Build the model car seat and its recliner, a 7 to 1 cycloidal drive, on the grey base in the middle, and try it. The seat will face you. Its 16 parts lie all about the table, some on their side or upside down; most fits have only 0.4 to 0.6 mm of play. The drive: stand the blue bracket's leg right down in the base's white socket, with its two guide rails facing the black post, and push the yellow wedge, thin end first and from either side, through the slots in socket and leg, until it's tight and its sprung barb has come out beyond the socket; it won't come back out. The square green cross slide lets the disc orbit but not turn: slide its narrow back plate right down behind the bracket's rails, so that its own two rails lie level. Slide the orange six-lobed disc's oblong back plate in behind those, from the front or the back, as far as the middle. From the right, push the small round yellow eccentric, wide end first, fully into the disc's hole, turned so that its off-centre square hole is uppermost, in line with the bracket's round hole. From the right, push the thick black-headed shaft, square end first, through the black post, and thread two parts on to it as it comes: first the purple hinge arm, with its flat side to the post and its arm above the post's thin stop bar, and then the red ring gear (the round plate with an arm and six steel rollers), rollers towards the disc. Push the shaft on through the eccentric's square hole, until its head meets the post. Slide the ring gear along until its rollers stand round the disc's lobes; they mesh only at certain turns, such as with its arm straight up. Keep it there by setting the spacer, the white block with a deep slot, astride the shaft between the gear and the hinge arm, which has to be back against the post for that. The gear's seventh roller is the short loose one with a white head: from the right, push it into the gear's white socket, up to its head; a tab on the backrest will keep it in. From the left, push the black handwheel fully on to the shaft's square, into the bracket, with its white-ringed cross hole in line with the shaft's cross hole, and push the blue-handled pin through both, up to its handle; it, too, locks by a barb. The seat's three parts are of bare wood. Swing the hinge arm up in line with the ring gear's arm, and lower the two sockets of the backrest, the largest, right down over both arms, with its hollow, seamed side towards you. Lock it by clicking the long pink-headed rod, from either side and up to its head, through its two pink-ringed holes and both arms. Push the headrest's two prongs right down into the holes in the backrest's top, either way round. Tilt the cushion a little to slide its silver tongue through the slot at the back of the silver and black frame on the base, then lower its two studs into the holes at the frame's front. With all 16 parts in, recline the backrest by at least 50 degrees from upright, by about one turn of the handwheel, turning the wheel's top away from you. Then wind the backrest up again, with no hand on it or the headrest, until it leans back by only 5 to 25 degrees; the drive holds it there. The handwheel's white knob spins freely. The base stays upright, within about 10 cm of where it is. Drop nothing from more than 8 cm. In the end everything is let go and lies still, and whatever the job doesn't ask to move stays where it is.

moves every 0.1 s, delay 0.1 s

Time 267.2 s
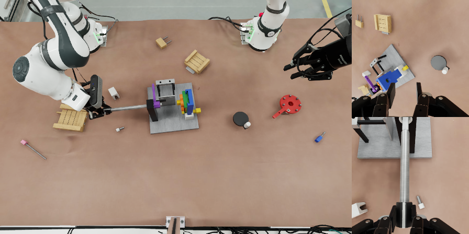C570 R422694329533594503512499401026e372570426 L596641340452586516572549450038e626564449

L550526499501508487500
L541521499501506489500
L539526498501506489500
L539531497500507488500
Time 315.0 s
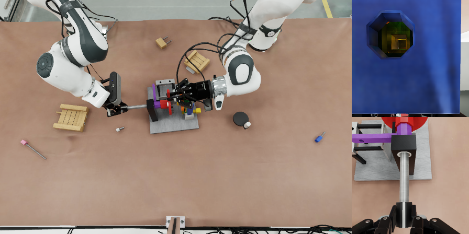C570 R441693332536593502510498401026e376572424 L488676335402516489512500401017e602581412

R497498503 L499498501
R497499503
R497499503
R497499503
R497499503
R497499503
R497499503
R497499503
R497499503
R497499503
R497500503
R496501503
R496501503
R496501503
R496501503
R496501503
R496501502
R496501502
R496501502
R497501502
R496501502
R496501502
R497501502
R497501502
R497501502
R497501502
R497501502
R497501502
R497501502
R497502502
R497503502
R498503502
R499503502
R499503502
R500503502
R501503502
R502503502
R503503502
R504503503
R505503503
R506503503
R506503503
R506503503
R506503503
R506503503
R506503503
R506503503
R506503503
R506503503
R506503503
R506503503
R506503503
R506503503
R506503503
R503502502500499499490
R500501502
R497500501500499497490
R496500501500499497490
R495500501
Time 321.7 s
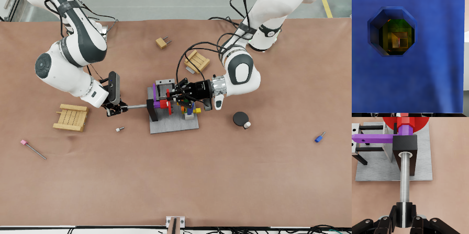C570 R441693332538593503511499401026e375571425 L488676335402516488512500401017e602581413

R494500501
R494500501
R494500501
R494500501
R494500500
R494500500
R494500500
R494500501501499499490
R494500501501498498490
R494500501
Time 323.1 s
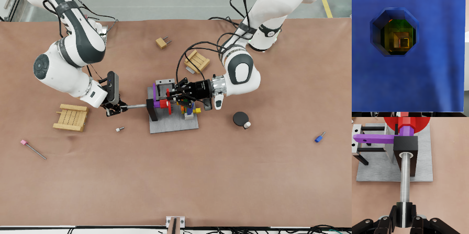C570 R441693332539592504512499401026e375571425 L488676336402516489512500401017e602581413

R496500500
R496500500
R496500500
R496500500
R496500500
R496500500
R496500500
R496500500
R496500500
R496500500
R496500500
R496500500
R496500500
R496500500
R496500499
R496501499
R496501499
R496501499
R496501499
R496501499
R496501499
R496501499
R496501499
R496501499
R496501499
R496501499
R496501499
R496501499
R496501499
R496501499
R496501499
R496501499
R496501499
R496501498
R496502497
R496502497
R496502497
R496502497
R496502497
R496502497
R496502497
R496502497
R496502497
R496502497
R496502497
R496502497
R496502497
R496502497
R496502497
R496502497
R496502497
R496502497
R495503496
R495504495
R495504495
R495504495
R495504495
R495504495
R495504495
R495504495
R495504495
R495504495
R495504495
R495504495
R495504495
R495504495
R495504495
R495504495
R495504495
R495504495
R495504495
R495505494
R495506492
R495506492
R495506492
R495506492
R495506492
R495506492
R495506492
R495506492
R495506492
R495506492
R495506492
R495506492
R495506492
R495506492
R495506492
R495506492
R495506492
R495506492
R495506492
R495507491499499500490
R496507491
R497507491
R498507491
R499507491
R500507492
R501507492
R502507492
R502507492
R503507492
R504507492
R504507492
R504507492
R504507492
R504507492
R504507492
R504507492
R504506492
R504506492
R504505493 L501502500
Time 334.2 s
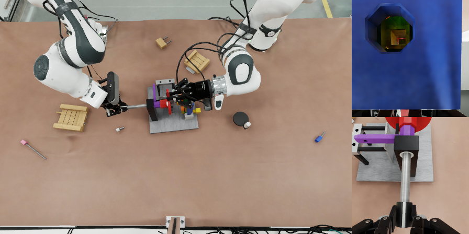C570 R441693332540592504513499401026e375572424 L488675335402515489511500401017e602581413

R504504493 L501503501
R503502494 L501503501
R503501494 L501503501
R503501495 L501503501
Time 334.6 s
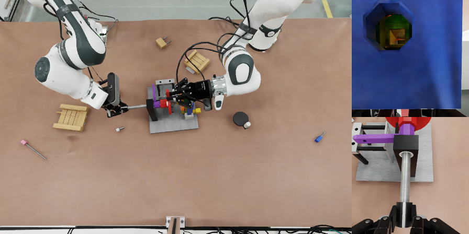C570 R441694332540592505514499401026e375572423 L488675335402515489511500401017e602581413

R503501495 L501503501
R503501495 L501503501
R503501495 L501503501
R503501495 L501503501
R503501495 L501503501
R503501495 L501503501
R503501495 L501503501
R503501495 L501503501
R500500496 L501503501
R498499497 L501503501
R495498498500501499490 L501503501
R493498499 L501503501
R491498499 L501503501
R490498499 L501503501
R489498498 L501503501
R489498498 L501503501
R489498498 L501503501
R489498499 L501503501
R489498499 L501503501
R489498499 L501503501
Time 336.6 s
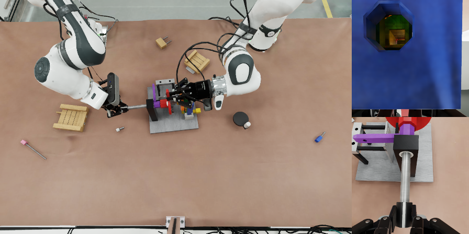C570 R441694332540592505514499401026e375572423 L488675335402515489512500401017e602581413

R490498499 L501503501
R490498499 L500503501
R490498499 L500503501
R490498500 L500503501
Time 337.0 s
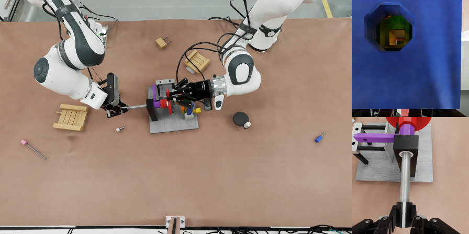C570 R441694332540591505514499401026e375572423 L488675335402515489512500401017e602581413

R490498500 L501503501
R490498500 L501503501
R491498500 L501503501
R491498500 L501503501
R492498500 L501503501
R492498500 L501503501
R492498500 L501503501
R493498500 L501503501
R493498500 L501502501
R493498500 L501502501
R493498500 L500502500
R493498500 L500502500
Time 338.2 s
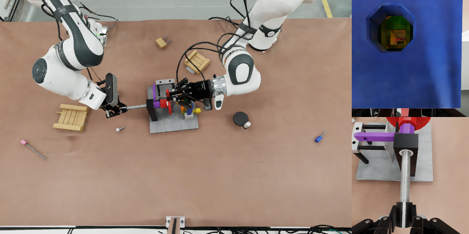C570 R440694331541591505515499401026e375572423 L488675335402515489511500401017e602581413

R494498500 L500502500
R494498500 L500502500
R494498500 L500502500
R494498500 L500502500
R494498500 L500502500
R495498500
R495498500
R495498500
R495498500
R495498500
R495498500
R494498500
R495498500
R495498500
R495498501
R496498501
R496499501
R496499501
R496499501
R496499501
R496499501
R496499501
R496499501
R496499501
R496499501
R496499501
R496499501
R496499501
R496499501
R496499501
R496499501
R496498501
R496498501
R496498501
R496498501
R496498501
R496498501
R496498501
R496498501
R496498501
R496498501
R496498501
R496498501
R496498501
R496498501
R496498501
R496499501
R496499501
R496499501
R496499501
R496498502
R495498503
R495498503
R496498503
R496498503
R496498503
R496498503
R496498503
R496499503
R496499503
R497499502
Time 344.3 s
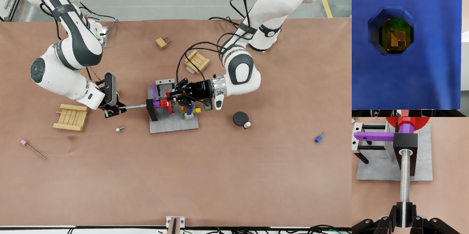C570 R439694331541591505514499401026e374572424 L488676335402516488512500401017e602581413

R499500502
R501500502
R503501502
R503501502
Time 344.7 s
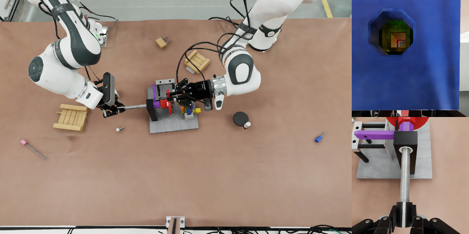C570 R438693332541591504513499401026e374571424 L488676335402516488512500401017e602581413

R503501502
R503501502
R503501502
R503501502
R504501502
R504502503
R504502502
R504502502
R504502502
R504502502
R504502502
R504502502
R504502502
R504502502
R504501502
R504501502
R504501502
R504501502
R503501502
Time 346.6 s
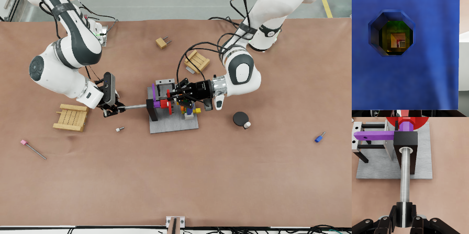C570 R438693332541591504512499401026e374571425 L489676335402516488512500401017e602581413

R501501501
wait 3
R500501501
R501501501
R502501501
R502501501
R503501501
R504501501
R505501501
R506501501
R506501501
R507501501
R507501501
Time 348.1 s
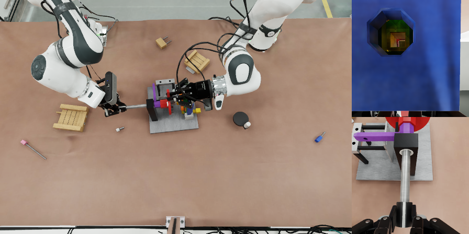C570 R439693332541591504512498401026e375571425 L488676335402516489512500401017e602581413

R508501501
R507501501
R507501501
R506501501
R506501501
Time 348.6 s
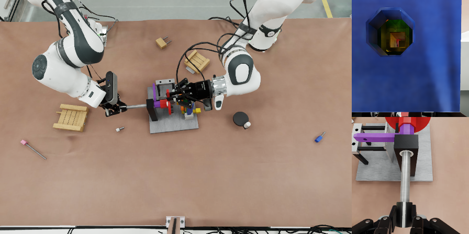C570 R440693332541591503513498401026e375571425 L488676335402516489512500401017e602581413

R505501501
R505501501
R505501501
R505501501
R505501501
R505501501
R505501501
R505501501
R505501501
R502501500
R499501499500499499490
R497501499
R496501498
R494501498
R494501498
R493501498
R493501498
R493501498
R493501498
R493501498
R493501498
R493501498
R493501498
R493501498
R493501498
R493501498
R493501498
R493501498
R493501498
R496501498 L500499500500500501490
R499501498 L499499500499499501490
R500501498
R502501498
R503501499
R505501499
R506501499
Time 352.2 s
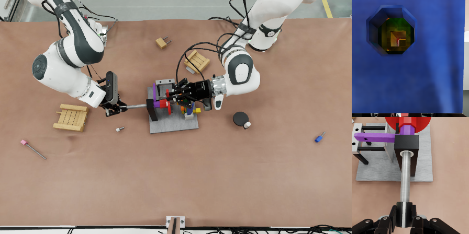C570 R440693332541591503513498401026e375571425 L488676335402515488512501401017e602581413

R508501499
R509501499
R510501500
R511501500
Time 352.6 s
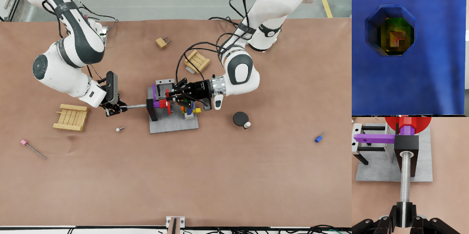C570 R440693332541591503513498401026e375571425 L488676335402515488512500401017e602582413

R512501500
R513500500
R514500500
R517500501
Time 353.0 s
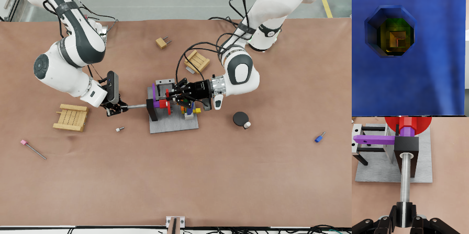C570 R441693332541591503513497401026e375571425 L487676335402515488512499401017e601582412

R519500501
R521500501
R523500501 L501499500500500501490
R524500501
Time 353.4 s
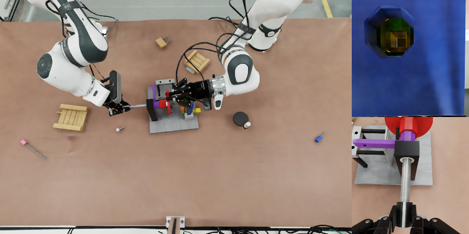C570 R444693333541591503514497401026e376572424 L488676335402515488512499401017e602582412

R524500501 L501499500500500502490
R525500501
R524500501 L501499500500500503490
R524500501
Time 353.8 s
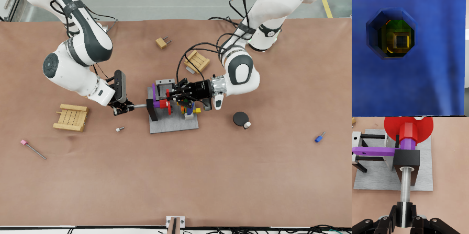C570 R448693333541591503514497401026e377572424 L488676336402514487513499401017e602582412

R524500501
R525500501 L498499499500500502490
R526500501 L497499499
R526500501 L497499499500500502490
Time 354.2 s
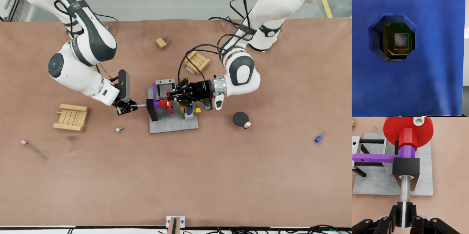C570 R452693334542591503514497401026e378573423 L489676336402512487513500401017e602582412

R525500501 L497499499
R521500501 L498499499500500502490
R519500501 L498499498
R518500501 L499499498
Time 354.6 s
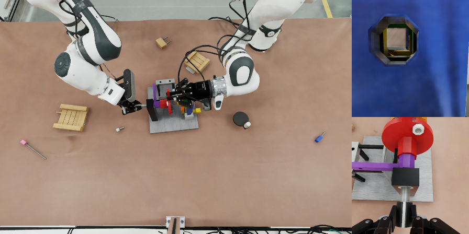C570 R457693334542591503514497401026e379574422 L488676336401510487513500401017e602582411

R518500501 L499499498499500502490
R516500501
R517500501
R517500501
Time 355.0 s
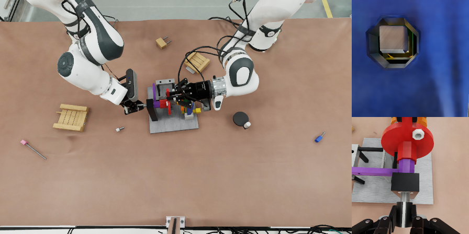C570 R459693334542591503514497401026e380574421 L488676336401509488512499401017e602583411

R517500501
R516500500
R514500500
R511500500
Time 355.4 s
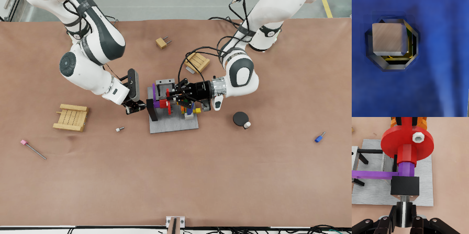C570 R460693334542591503514497401026e380574421 L488676336401508488512499401017e602583411

R510500500
R509500500
R509500500
R509500500
R509500500
R509500500
R509500500
R509500500
R509500500
R509500500
R509500500502500500490 L500500499
R510499500 L499500499501500499490
R511499501 L498500499
R512499501 L498500499
R512499501 L498500499
R512499501
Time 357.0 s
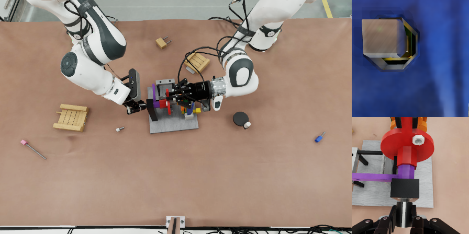C570 R461693334542591503514497401026e381574421 L487676336401508488512499401017e601583411

R510499501
R508499500
R508499500
R508499501
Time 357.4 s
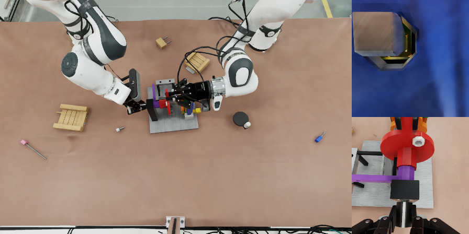C570 R461693334542591503514497401026e381575421 L487676335401509487513499401017e601583411

R508499501
R508499501
R508499501
R508499501
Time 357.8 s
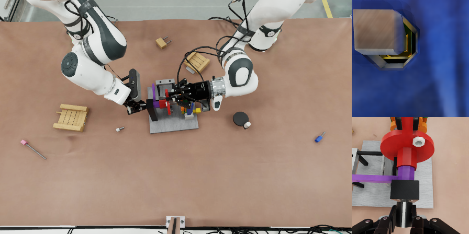C570 R461694334542591503514497401026e381575421 L487676335401509487513500401017e601583411

R508499501
R508499501
R508499501
R508499501
R508499501
R508499501
R508499501
R509499501
R509499501 L501501501499499500490
R510499501
R510499501 L501500501499499501490
R511499501
R511499501
R511499501
R510499501
R509499501
R508499500 L501500501499500502490
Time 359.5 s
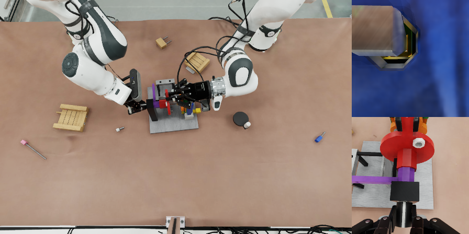C570 R462694334542591503514497401026e381575420 L487676335401509487513500401017e601583411

R506499500
R504499500
R504499500
R504499500
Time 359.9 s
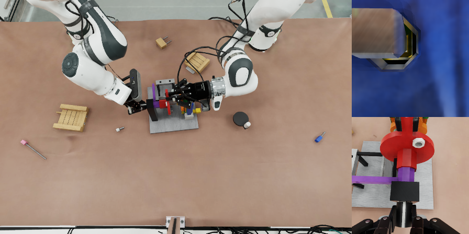C570 R462694334542591503514497401026e381575420 L487676335401508487513499401017e601583411

R504499500
R504499500
R504499500
R504499500
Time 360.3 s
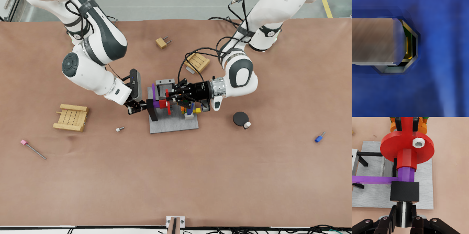C570 R462694334542591503514497401026e381575420 L487676335401507487513499401017e601583410

R504499500
R504499500
R504499500
R504499500
R504499500
R503499500
R503499500
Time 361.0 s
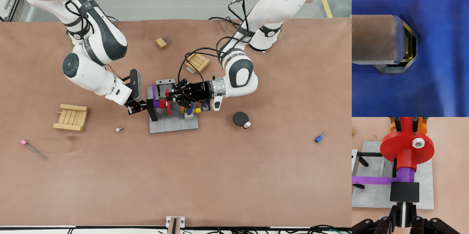C570 R462694335542591504514498401026e381575420 L487676335401507487513499401017e601583410

R503499500
R503499500 L502500501499500499490
R503499500 L504500501
R503499500 L509500502
R503499500 L513500502
R503499500 L514500502
R503500499 L516500502
R503500499 L518500502
